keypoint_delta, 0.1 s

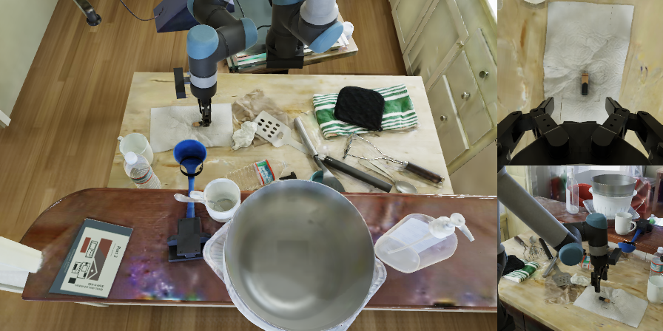R -143 857 618, -10 99 -4, -18 2 98, 82. Camera 935, 0 89 45, 100 0 0

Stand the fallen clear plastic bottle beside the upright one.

R560466489478493486470498493
